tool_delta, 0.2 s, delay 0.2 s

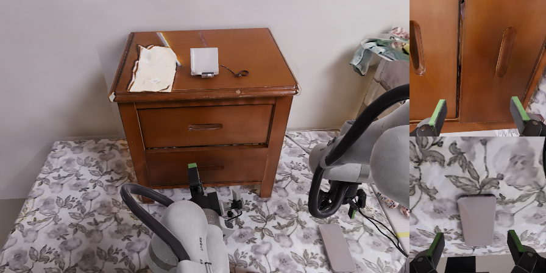R 413 856 526, 0 97 -24, 100 0 1, 86. L -38 698 573, -13 15 98, 16 98 -12, 86. Camera 942, -1 68 73, 100 1 0

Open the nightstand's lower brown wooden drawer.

R500500500500500500500 L525507505512508511500
